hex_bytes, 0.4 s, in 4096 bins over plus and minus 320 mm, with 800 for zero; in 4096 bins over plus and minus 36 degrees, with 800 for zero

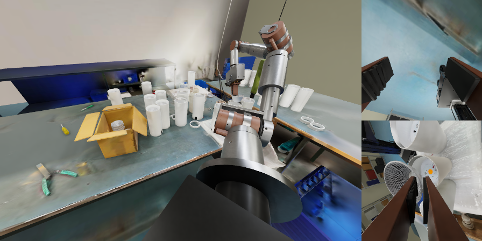R 321 285 692, 2 82 -57, -3 57 82, 7. L -675 561 -150, -2 100 0, 58 1 81, 72. Base. Head -54 34. Camera 514, 0 57 82, 100 0 0

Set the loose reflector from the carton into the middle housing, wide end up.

80382082F8017F67FCF14800800800800800800004800800800800800
